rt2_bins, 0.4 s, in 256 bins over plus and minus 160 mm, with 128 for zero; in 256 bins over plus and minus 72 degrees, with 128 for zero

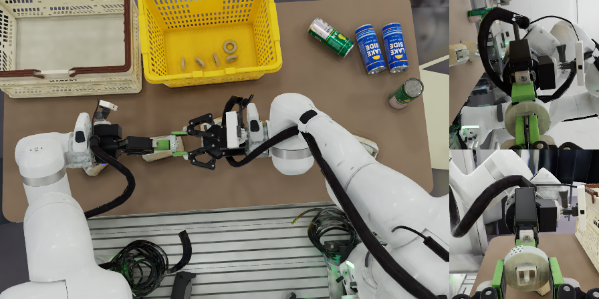R 335 110 214, 0 100 0, 100 0 0, 44. L 335 140 214, 0 -100 0, 0 0 100, 4. Camera 112 1 1420, 17 0 -99, -6 -100 -1

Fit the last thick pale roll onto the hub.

0 128 128 128 128 128 128 246 128 128 128 128 128 128 203
